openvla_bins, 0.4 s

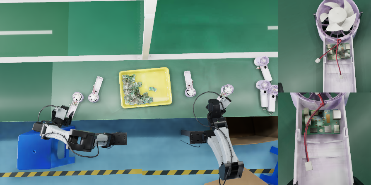R 493 65 1396, 44 -42 79, 77 63 -10, 40. L -449 114 1378, 19 -57 80, 94 34 2, 73. Camera 1475, 0 -14 -99

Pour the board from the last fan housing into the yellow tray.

128 127 128 128 128 128 67 124 130 128 127 128 131 186
